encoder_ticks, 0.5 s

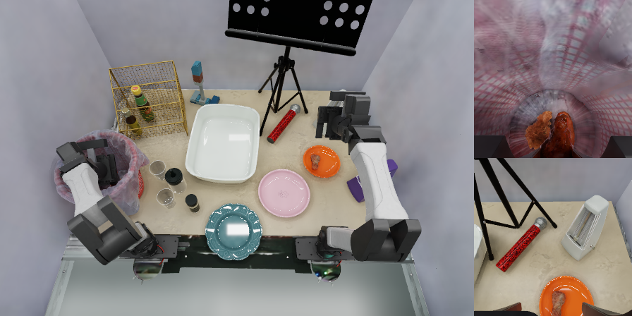R joints -1 73 71 -40 -1 0, 341 -308 230, 75 1 -67, 0 -100 -1, 74. L joints 41 71 49 -42 17 27, 211 450 97, 50 5 -86, 17 -99 3, 34. Camera -169 -5 954, 49 1 -87, 1 -100 0
2037,2880,2861,1591,2037,2047,74,2515,2860,2607,1565,2240,2357,34

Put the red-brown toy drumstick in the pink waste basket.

2037,2880,2861,1591,2037,2047,74,2500,2876,2541,1643,2229,2343,0
